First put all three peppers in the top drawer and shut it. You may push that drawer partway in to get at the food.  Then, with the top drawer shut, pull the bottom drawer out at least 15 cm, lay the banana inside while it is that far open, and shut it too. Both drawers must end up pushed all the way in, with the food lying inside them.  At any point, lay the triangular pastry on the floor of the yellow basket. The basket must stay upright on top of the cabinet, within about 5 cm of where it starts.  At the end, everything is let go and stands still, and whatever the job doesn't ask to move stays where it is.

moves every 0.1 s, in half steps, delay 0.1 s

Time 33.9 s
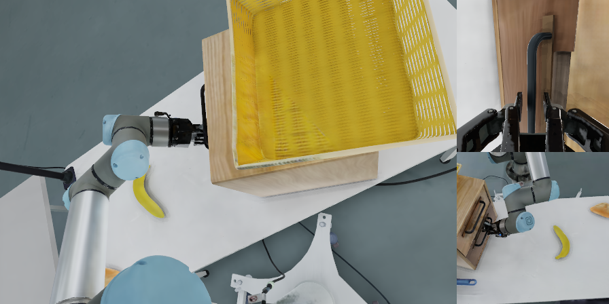C562 R414689309571570508430571492032

R502504501
hold
hold
hold
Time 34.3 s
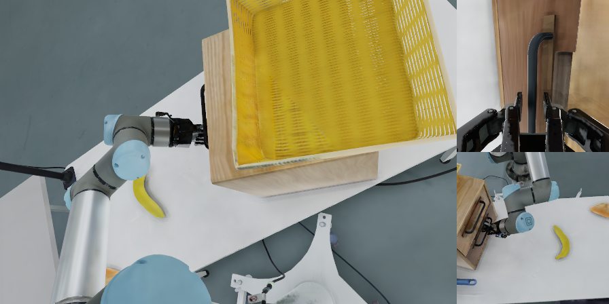C562 R415690309571570508431572492032

R482500497
R466500495
R427500489
R393498487
R364498483
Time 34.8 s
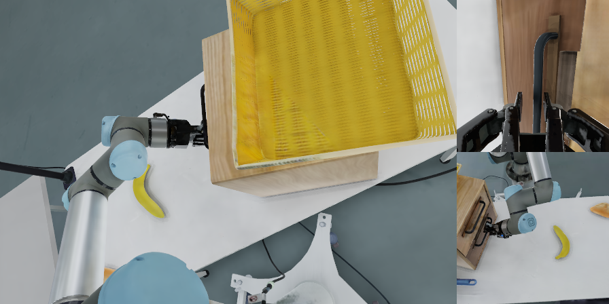C562 R411690309571570508431572492032

R343498481
R331498480
R325500478
R325500478
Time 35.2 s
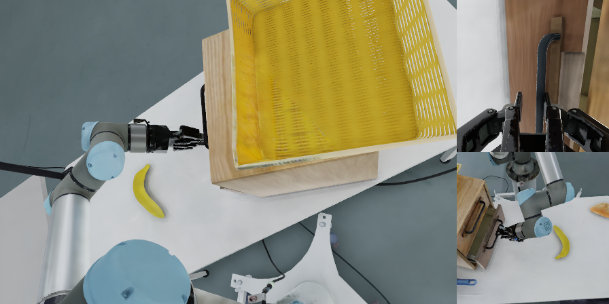C562 R394690307571570508431572492032

R330500478
R356500482
R383500485
R420500489
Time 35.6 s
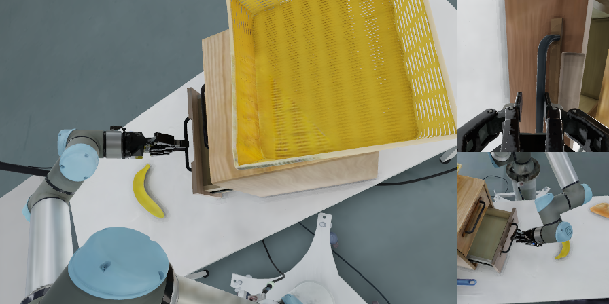C562 R375690305571570508431572492032

R449500492
R472500495
R484500498
R490500498
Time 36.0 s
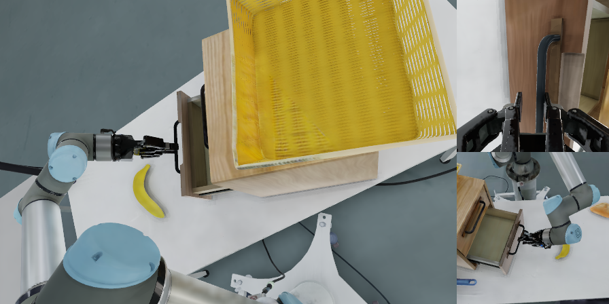C562 R368690304571570508431572492032

R494500498
R494500498
R496500498
R496500498
R482486497
R466470495
R438460483490494509500
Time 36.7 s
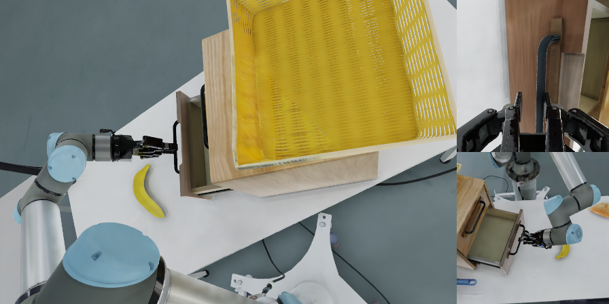C562 R367690304571570508431572492032

R414456471482488518500
R380474444470478531540
R352490422461470542540
R332512403456464549540
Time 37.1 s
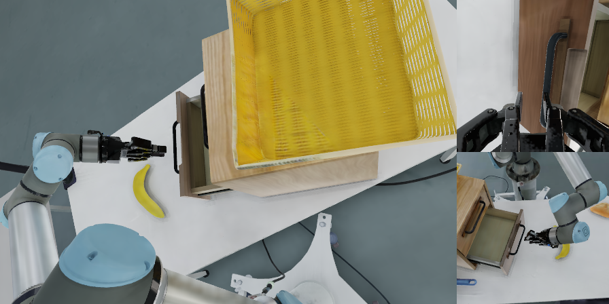C562 R358686300567574506427567484032

R320528390454460555540
R317546382455456557528
R317558376457454558513
R337572386461452558500
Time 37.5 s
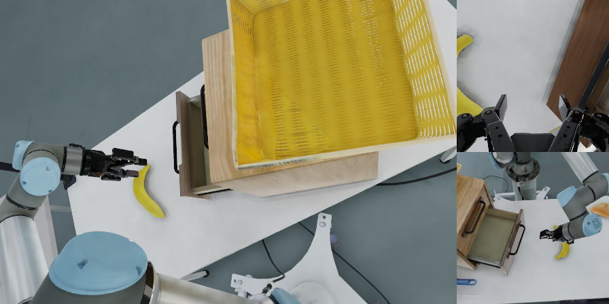C562 R337690288549587500419545462072

R357580394466452557500
R397578419474462548500
R434572440480470537500
R461550463488480525500
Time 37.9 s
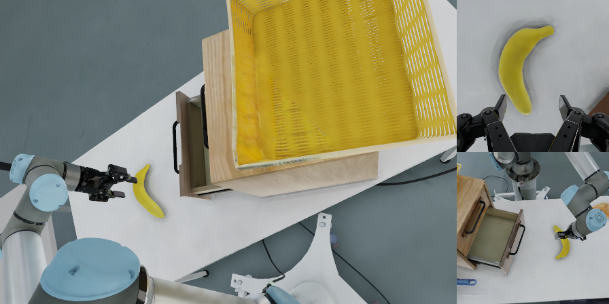C562 R320700276529596494421520442073

R479532478493488517500
R490514487496494509500
R494504493498498506500
R495500496
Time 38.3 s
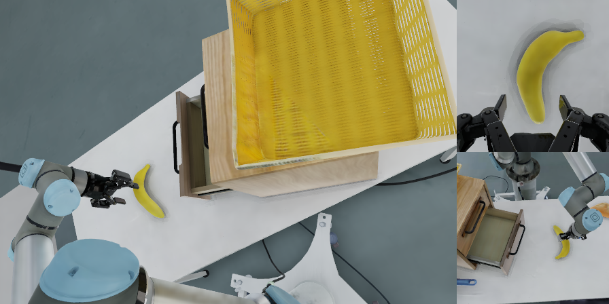C562 R317705273521597491424511436073

R496496498
R498496499
R500496500
hold
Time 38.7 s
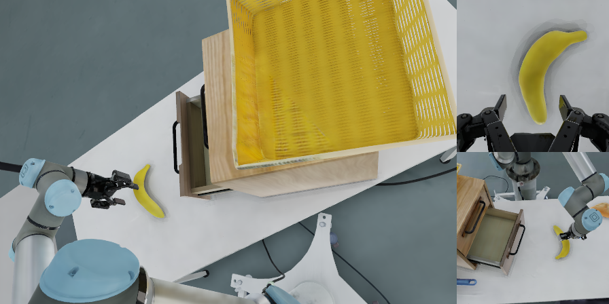C562 R316705272520597491424510436073

hold
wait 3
R505522498
R508542497
R513568495
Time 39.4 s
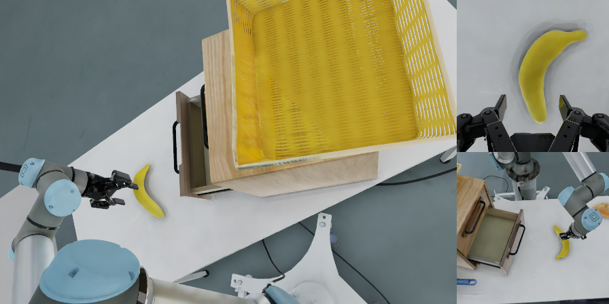C562 R317705272520598491424510436073

R518588492
R518586492
R516576493
R510554496501498498460
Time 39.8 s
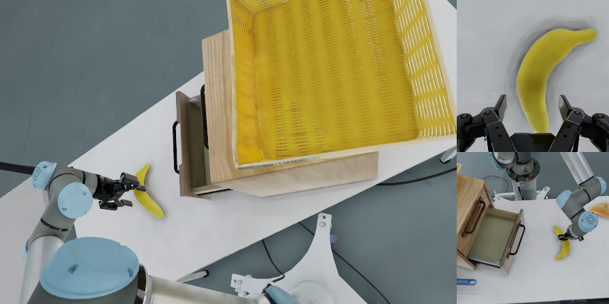C562 R318713272520598491424510436073

R508534497501498498460
R503520497501498498460
R501512498
R501506498500500500460
